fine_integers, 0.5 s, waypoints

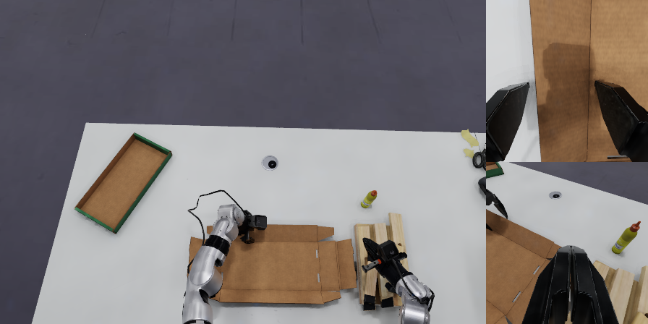R 284 -264 193, 81 38 -44, 43 -90 0, 0. L 360 30 24, 1 -35 -94, -100 1 -1, 59. Camera 42 37 1137, 45 2 -89, 1 -100 -2
28408,-26377,19261,-24258,-5420,-15070,0,36005,2983,2426,20136,-20463,3813,5895

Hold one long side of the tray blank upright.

28468,-26349,19231,-24257,-5462,-15064,0,35803,3263,1316,20116,-20486,3714,1753
